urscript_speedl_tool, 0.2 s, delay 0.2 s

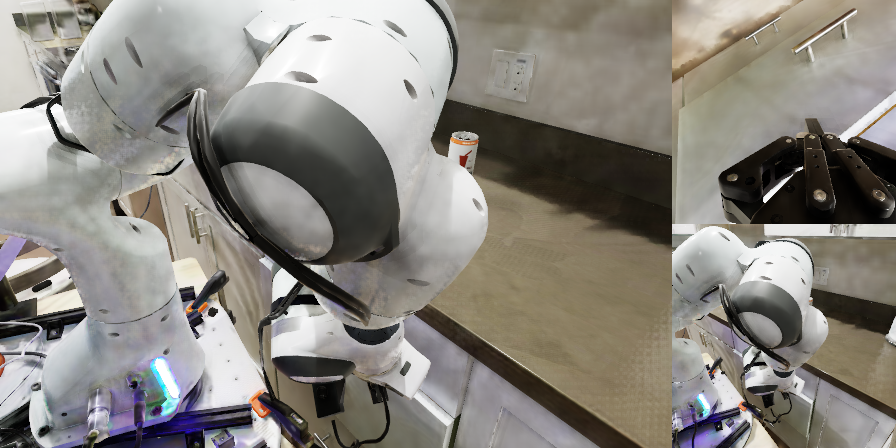R 67 660 555, 6 87 49, -21 -46 86, 0. Camera 438, 0 51 86, 100 0 0

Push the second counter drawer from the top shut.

speedl(in_tool([-0.002, 0.001, 0.001, 0.03, 0.00, -0.01]), a=5)
rq_move(255)
